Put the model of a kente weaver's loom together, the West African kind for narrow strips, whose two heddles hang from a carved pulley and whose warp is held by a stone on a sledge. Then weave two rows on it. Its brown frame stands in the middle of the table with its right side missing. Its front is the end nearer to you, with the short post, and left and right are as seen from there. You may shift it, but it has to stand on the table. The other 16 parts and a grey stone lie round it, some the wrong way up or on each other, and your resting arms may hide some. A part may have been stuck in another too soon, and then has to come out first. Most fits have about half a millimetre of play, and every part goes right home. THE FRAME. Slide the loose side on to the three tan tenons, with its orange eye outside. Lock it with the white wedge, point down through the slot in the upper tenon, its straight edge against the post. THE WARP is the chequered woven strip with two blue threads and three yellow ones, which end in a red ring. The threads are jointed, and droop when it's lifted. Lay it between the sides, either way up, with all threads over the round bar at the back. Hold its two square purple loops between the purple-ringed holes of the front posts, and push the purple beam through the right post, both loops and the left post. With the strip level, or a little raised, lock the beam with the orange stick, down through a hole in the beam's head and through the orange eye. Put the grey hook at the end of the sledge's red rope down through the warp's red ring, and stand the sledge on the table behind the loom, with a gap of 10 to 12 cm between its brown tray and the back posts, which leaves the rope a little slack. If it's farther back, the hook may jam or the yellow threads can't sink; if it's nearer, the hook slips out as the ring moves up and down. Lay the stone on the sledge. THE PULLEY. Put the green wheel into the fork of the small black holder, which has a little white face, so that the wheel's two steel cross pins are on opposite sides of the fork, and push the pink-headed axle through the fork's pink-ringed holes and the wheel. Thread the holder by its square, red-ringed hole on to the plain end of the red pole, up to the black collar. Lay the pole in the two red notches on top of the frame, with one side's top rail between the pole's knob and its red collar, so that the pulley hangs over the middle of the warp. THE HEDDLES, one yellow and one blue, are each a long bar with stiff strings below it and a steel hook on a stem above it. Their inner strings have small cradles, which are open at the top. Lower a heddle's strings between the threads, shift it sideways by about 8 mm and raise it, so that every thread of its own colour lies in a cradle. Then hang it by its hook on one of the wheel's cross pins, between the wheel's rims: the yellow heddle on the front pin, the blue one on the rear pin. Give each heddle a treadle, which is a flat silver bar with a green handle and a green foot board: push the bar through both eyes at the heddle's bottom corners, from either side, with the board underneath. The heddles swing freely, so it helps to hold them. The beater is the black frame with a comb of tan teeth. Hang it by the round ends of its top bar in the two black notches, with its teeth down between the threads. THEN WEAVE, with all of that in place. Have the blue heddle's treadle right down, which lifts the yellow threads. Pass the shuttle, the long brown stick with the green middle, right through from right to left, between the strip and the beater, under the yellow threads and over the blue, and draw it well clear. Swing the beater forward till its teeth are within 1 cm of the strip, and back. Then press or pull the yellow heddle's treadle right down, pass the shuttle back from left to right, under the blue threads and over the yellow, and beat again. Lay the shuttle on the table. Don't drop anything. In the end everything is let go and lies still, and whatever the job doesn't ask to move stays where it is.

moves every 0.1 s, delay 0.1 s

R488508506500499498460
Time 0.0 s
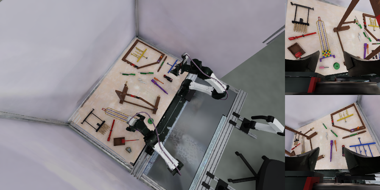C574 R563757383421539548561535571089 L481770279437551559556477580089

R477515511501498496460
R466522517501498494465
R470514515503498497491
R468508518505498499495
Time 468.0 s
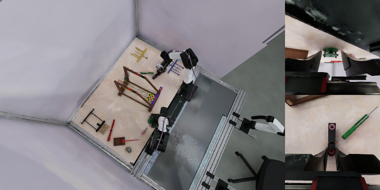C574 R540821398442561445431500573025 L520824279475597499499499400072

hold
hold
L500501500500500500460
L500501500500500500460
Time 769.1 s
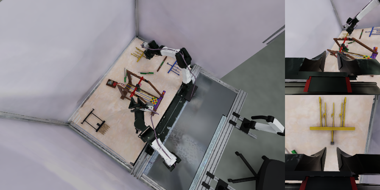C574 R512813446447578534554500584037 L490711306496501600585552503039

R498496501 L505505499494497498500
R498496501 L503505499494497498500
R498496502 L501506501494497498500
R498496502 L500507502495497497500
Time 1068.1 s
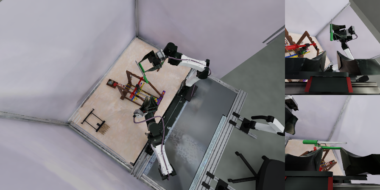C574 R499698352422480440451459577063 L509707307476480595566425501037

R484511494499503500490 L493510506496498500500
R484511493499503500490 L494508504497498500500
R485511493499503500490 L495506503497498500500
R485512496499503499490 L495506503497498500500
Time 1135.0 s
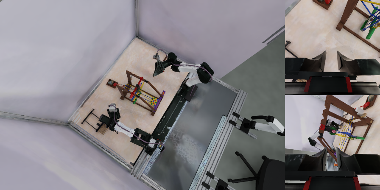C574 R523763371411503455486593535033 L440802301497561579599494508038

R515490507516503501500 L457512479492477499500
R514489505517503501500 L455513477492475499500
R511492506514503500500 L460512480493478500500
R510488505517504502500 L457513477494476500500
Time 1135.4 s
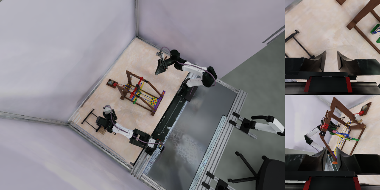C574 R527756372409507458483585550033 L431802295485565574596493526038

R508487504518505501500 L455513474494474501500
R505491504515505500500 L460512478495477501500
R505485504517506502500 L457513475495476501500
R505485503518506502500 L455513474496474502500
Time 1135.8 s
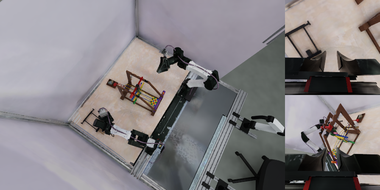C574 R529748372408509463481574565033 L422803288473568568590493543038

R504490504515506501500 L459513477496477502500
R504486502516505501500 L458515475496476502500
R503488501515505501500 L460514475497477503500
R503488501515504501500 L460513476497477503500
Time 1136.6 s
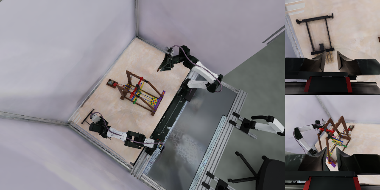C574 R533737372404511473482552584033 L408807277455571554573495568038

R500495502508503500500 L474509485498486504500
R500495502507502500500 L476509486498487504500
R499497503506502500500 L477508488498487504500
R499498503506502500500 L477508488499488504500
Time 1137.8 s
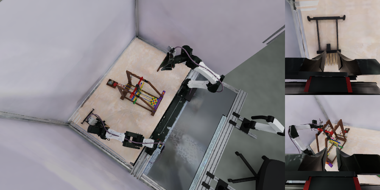C574 R534733371403512478485541590033 L402809272447570548564496577038

R498502502 L486507495498493503500
R498502502 L487507495498493503500
R498502502 L487507495499493503500
R498502502 L487507495499494503500
R498502502 L487507495498494503500
R498502502 L488507495498494503500
R498502502 L488507495498494503500
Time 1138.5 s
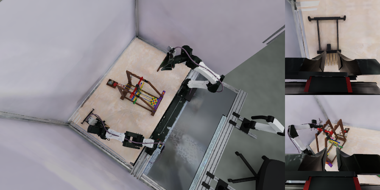C574 R534733371403513479485540590033 L402809272447570547563496577038

R498502502 L488507495498494503500
R498502501 L488507495498494503500
R498501501 L488507495498494503500
L489507496499494502500
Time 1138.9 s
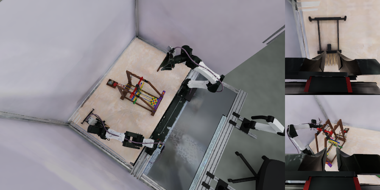C574 R534733372403513479485540591033 L401809272446570546562497578038

L492506497499496501500
R499501501 L496502499
R499502501 L497499500
L497498500
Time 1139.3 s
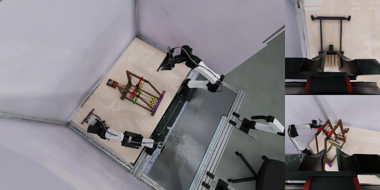C574 R533733372403513479485540591033 L399811271444570544560498580038

L498498500
L498498501
L498498501
L498498501
L498498501
L498498501
L498498501
L498498501
L499499501
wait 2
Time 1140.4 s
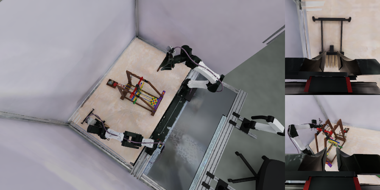C574 R533733372403513479485540591033 L399810271443570543559498581038

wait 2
L499508502
L497516503
L495521504
L495522504
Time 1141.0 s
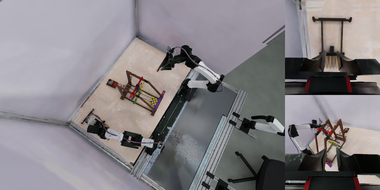C574 R533733372403513479485540591033 L398812271443569543559499581038

L496517503
L497508503
L497505503
L498506504
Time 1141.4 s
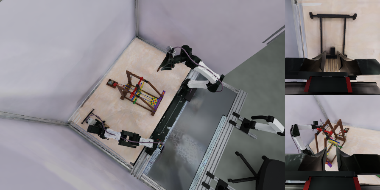C574 R533733372403513479485540591033 L397818271443570543558498581038

L498509504
L499511504
L499511505
L499507504
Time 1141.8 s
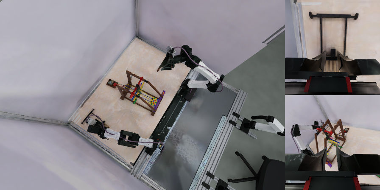C574 R533733372403513479485540591033 L396820271442570543558498581038

L500503504
L500500504
L501500503
L501500503
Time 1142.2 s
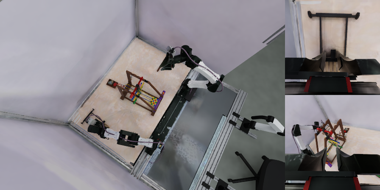C574 R533733372403513478485540591033 L395821272442570543558498581038

L501501503
L501501503
L501501503
L501500503
L502501503
L501500503
L501500502
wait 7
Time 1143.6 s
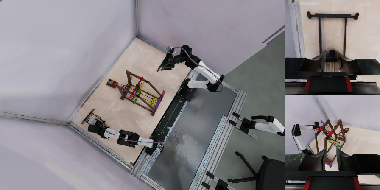C574 R533733372403513478485540591033 L395821272442570543559498581038

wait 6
L501501501
L501501502
L501501502
L501501502
hold
hold
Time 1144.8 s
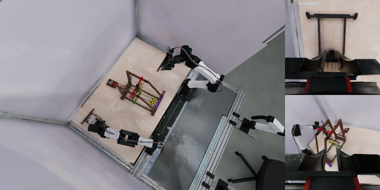C574 R533733372403513478485540590033 L396821273443570543559499581038

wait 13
L501501500499500500462
L501501500499500500462
L501501500499500500477
L501501499499500500483
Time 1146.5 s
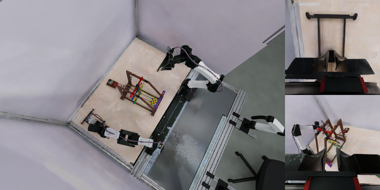C574 R533733372403513478485540590033 L396821273442570543559499581018

L501501499499500500483
L501501499499500500483
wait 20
R503488498507501502500 L501486500
R507476496515503504500 L501472500
R510464495522505506500 L501455499
R514455493527506508500 L499438498500501501490
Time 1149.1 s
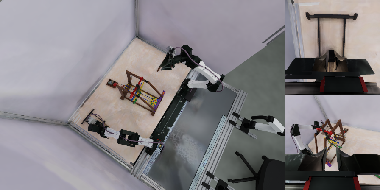C574 R533731371403513480485535592033 L396821273443571542558499581018

R515456492528507508500 L501422501501502507490
R511473497521507505500 L496428503503502510490
R509477498520508503500 L499421506503504515490
R505482499519509502500 L504425509503505518490
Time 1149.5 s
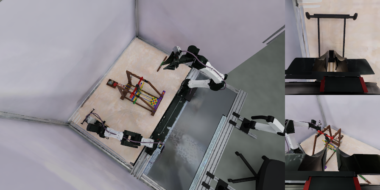C574 R536718367402507483484511598033 L399810272445572541559500581018

R505477495520509503500 L512429511503506519490
R504475496520509504500 L518431513503507520490
R504483504515510503500 L508442512504506518490
R504483506515511503500 L504441511504506520490
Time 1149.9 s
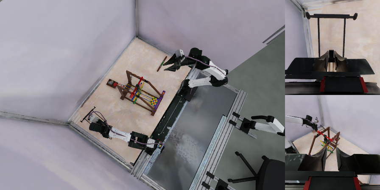C574 R537712362401506485485494599033 L406796274440567544563505578018

R504481504515511503500 L505441511504506521490
R504475497517510504500 L513438512504507523490
R504477502514510504500 L509441513504506521490
R502480506515512504500 L507435514505506523490
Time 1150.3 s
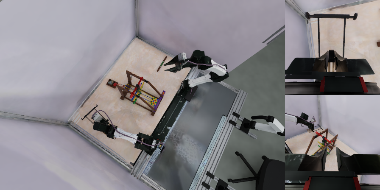C574 R537707357401503488488481597033 L412788275436561547566512574018

R502481508516512504500 L507434513505506524490
R502476502517511505500 L513436512504506524490
R503477504514509505500 L510442510504506521490
R504475506514511505500 L510438511505506522490
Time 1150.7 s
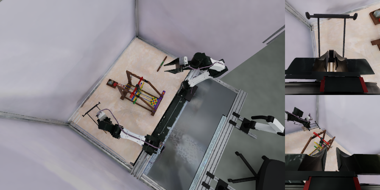C574 R536704354400502492492468594033 L418778278432552551568520570018

R504473507515511506500 L511437511505506523490
R504468500516510508500 L517437512504507523490
R504472504513509507500 L513443511504506521490
R503471505514510507500 L513439510505506522490
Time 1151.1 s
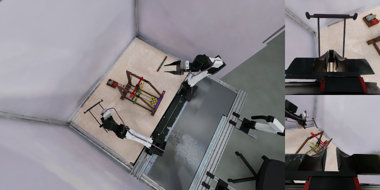C574 R536700351400499495496455589033 L424768280429543556569529566018

R504468505515511508500 L514439509505505522490
R504465499515509509500 L518441509505506522490
R504461497518510509500 L521434510505507524490
R503457497521511510500 L522430509505507525490
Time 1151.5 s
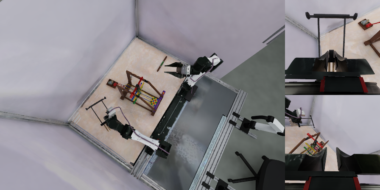C574 R535694347400495499502442581033 L430758283428534560569537562018

R504453495524512511500 L521432508505506524490
R504453494525512511500 L521436507505506523490
R504454494525512510500 L519441505505505521490
R506451496524512511500 L518445504505505520490
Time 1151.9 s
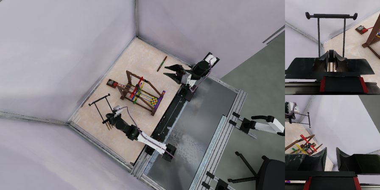C574 R532686340401487501510424564033 L438746285428522565567547558018

R507450496524511511500 L519446504505505519490
R506452494525511511500 L520446504505505519490
R507463499518509508500 L522446505506505519490
R507474505511507505500 L523446506507505518490
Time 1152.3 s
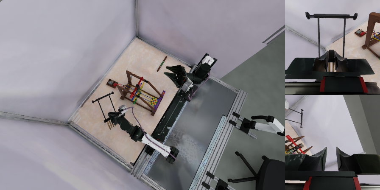C574 R532675334403477504522412543033 L444737286429514569564555554018

R508483510504504503500 L524447507508505517490
R509486511500503503500 L524447508510505516490
R508489509 L525447510512504515490
R507491508 L525446510514504514490
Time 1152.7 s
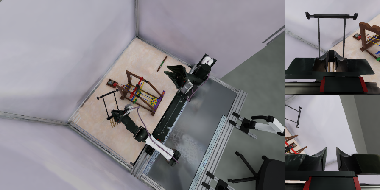C574 R532672334404474506526410535033 L451730289433506574562559552018

R506493507 L526446511515504514490
R506494507 L526447511517504513490
R506494506 L527448512517503512490
R506494506 L528449512518503511490
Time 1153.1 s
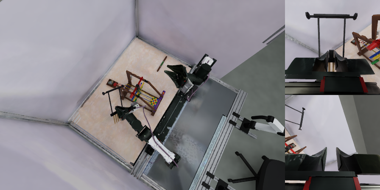C574 R532671334404473506527410535033 L459723294438497578561560552018

R506494506 L528451513519503510490
R506494506 L527452512519502510490
R506494506 L527454512520502510490
R506494506 L527454512520502509490
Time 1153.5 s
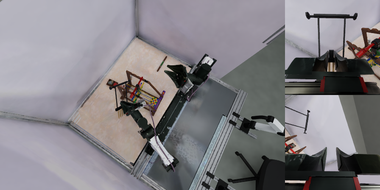C574 R532671334404473506527410535033 L469717302443487581561559553018

R506494506 L527456512520502510490
R505495505 L527457514520502510490
R503497504 L529460517521502509490
R502499503 L530461519521502509490
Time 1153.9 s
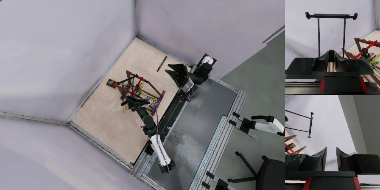C574 R533670335404473507528411536033 L479712309449475583561557555018

R501499502 L522463510519501508490
R501499502 L522461508521501508490
R501499502 L524459507522502508490
R501500502 L527459510523503507490
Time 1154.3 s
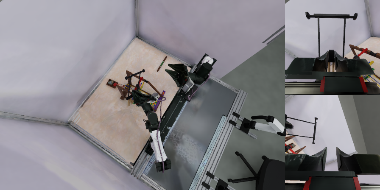C574 R533670336404473507528411536033 L487710317454466582561556557018

L529462511521504507490
L522464506520503506490
L517465501519502505490
L514466497518502504490
